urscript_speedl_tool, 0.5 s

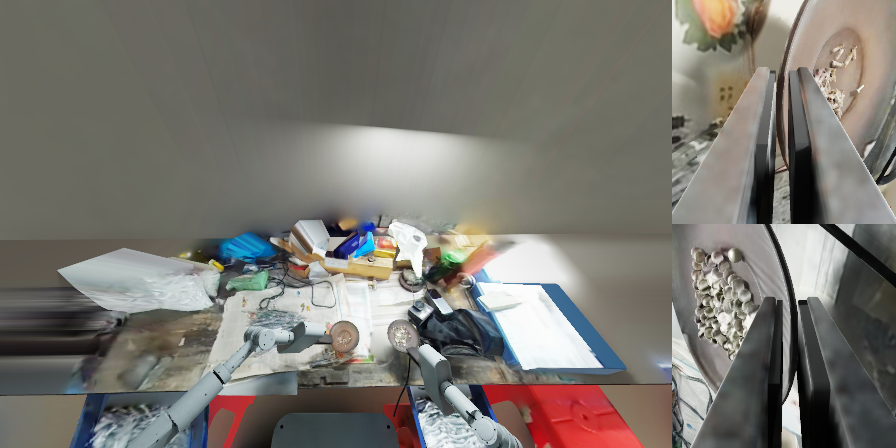R 268 879 242, -21 68 70, 19 73 -66, 4. L -25 915 294, 70 69 19, 66 -73 18, 4. Base. Camera 970, 0 71 70, 100 0 0

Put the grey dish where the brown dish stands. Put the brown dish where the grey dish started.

speedl(in_tool([0.022, 0.005, -0.022, 0.00, 0.00, 0.00]), a=5) # right
rq_move(255) # right
speedl(in_tool([0.000, 0.002, 0.001, 0.00, 0.00, 0.00]), a=5) # left
rq_move(255) # left
set_base([0.000, 0.000, 0.000])
